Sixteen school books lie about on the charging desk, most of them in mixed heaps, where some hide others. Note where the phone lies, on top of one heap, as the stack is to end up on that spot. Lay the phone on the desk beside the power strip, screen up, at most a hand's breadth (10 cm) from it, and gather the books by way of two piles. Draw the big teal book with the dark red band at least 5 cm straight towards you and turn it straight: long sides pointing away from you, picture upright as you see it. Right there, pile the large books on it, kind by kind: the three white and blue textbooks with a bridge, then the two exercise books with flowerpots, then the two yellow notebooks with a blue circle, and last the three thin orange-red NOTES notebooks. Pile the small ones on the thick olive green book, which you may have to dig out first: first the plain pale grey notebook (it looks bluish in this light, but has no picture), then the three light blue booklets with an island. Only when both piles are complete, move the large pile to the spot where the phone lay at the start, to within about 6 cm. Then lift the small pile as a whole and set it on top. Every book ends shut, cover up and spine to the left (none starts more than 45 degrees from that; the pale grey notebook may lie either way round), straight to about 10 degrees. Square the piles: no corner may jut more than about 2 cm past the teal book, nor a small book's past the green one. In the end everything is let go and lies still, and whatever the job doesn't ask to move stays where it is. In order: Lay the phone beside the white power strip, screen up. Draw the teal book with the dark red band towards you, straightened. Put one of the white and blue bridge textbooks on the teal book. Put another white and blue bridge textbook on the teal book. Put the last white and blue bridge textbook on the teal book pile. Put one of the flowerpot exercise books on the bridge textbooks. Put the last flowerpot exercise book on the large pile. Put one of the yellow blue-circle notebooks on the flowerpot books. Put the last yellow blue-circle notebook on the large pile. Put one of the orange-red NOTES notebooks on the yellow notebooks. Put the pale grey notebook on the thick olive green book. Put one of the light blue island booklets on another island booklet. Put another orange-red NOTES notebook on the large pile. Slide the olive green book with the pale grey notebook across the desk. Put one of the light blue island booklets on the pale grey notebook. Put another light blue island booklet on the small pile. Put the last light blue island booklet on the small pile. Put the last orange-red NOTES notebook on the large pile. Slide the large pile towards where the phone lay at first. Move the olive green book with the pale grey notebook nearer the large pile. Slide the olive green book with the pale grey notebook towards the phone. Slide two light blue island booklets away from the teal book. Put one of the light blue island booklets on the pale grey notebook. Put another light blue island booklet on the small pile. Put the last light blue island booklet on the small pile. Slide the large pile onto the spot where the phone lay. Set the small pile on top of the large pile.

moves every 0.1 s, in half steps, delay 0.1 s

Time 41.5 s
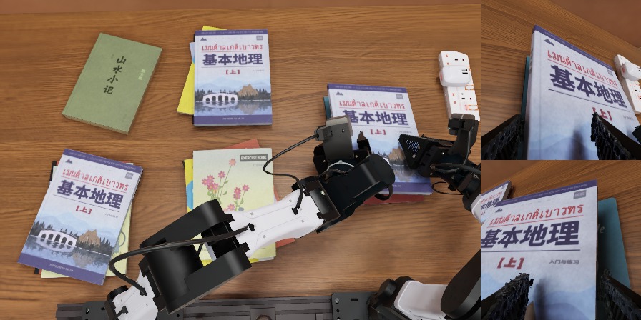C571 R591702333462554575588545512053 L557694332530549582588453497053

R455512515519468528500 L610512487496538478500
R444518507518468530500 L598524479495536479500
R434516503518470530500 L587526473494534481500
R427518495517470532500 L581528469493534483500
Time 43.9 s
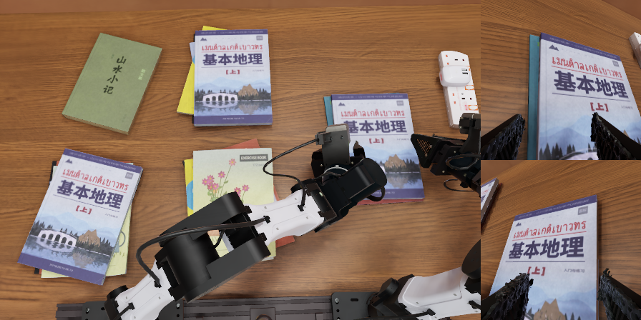C571 R598706335461555574588545514053 L555706331530554579591459494053

R505468511510498500500 L506456519505502493500
R505468511510498500500 L506456519505502493500
R505472511508498499500 L506458516505502493500
R503480507 L506468509
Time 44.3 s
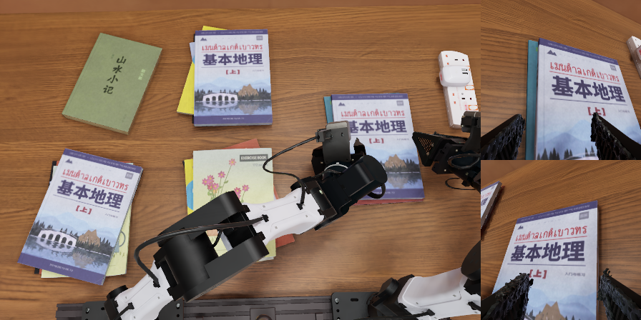C571 R598703336461553575589544516053 L556702333530552580590457493053

R499492502 L505486503
hold
L501506498
L498506499
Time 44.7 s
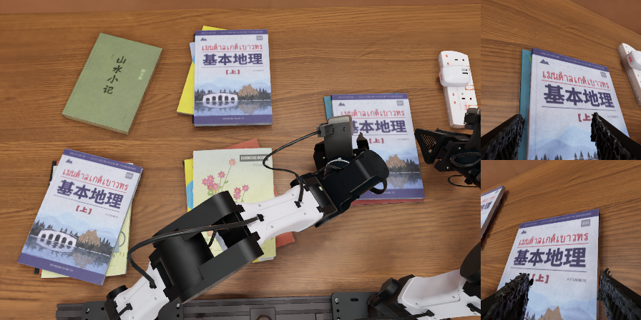C571 R598702336460552576589543517053 L556700334532551580590456492053

L498504499
L498504499
L497504500
L497504500
L498504499
L498504499
L498504499
R479502509499500502491 L478504511499500502491
R459500520499500502491 L458504522499500502491
R427502534 L423504536499500502495
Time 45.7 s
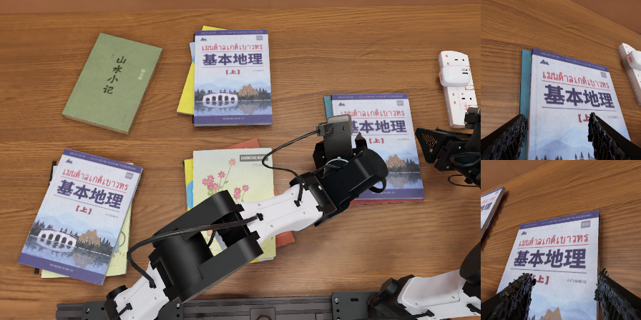C571 R597700338461551577589542518045 L554700336532551580589456493044

R403508540494502505500 L404502542
R393514544490506507500 L393502547498506503500
R392518546489510509500 L393504547497508505500
R393518547487514508500 L394508545497512505500
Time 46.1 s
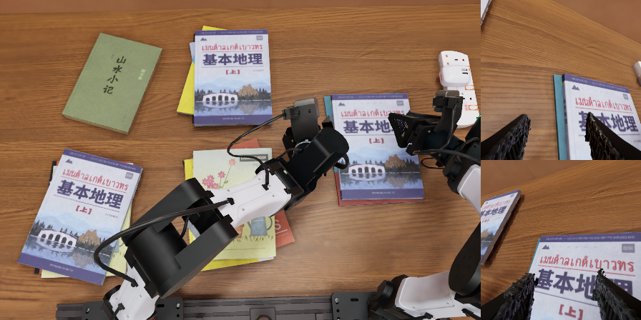C571 R578698347457548576588540524045 L536699346530551581589455495044

R397520549485516507500 L397508542498514506500
R401522550487516505500 L398508541498514506500
R404524557488518504500 L401508540497516505500
R405522565490518503500 L403506540498516503500
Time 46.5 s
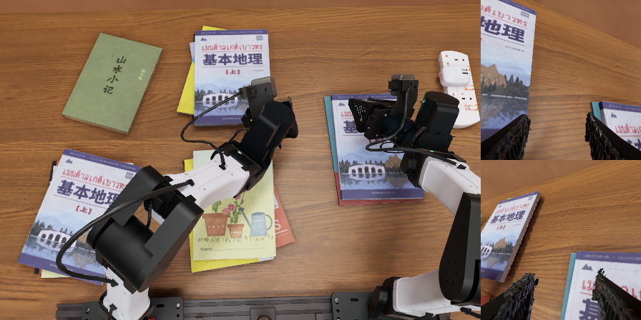C571 R558698354455550574587543524045 L515698356529551581590456495044

R406514571493516503500 L403506540498516503500
R406512571494516501500 L406506539498518503500
R405512572496516499500 L406506539499518502500
R403514571496516499500 L408504540499518502500
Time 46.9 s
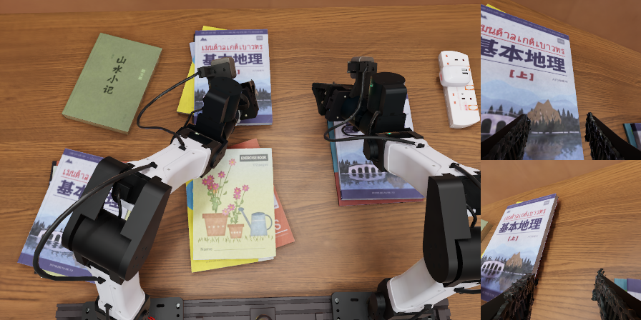C571 R539698365455550574587544523045 L495698366530552580590457495044

R403516568496516499500 L410502541499518502500
R412520563494514498500 L422500541500518500500
R418520557496514499500 L433496543500518500500
R439520548497514498500 L454508534498516499500
